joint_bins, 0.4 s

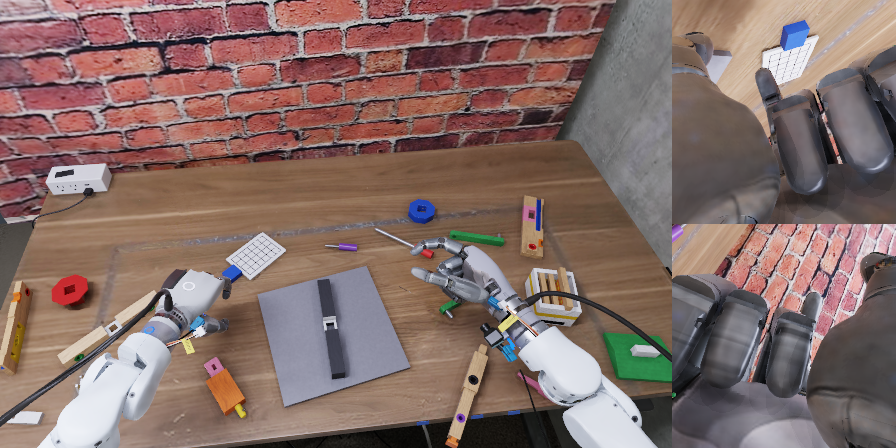R joints -81 -36 -2 -116 22 11 5, 478 -140 224, 24 97 -8, -93 26 25, 38, tips -60 -142 231, -57 -188 232, -26 -147 132, -5 -150 127, 11 -158 120. L joints 61 64 24 -117 44 10 -4, 527 213 79, 29 2 -96, 96 -7 28, 38, tips -75 145 218, -74 191 218, -34 149 119, -14 153 120, 4 157 115. Camera 41 66 873, 64 -10 -76, -15 -99 0

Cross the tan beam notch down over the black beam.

128 128 128 128 128 128 128 108 128 128 128 128 128 128 128 128 128 128 128 128 128 128 128 139 125 111 138 100 137 132 109 128 128 128 128 128 128 128 128 128 128 128 128 128 128 128
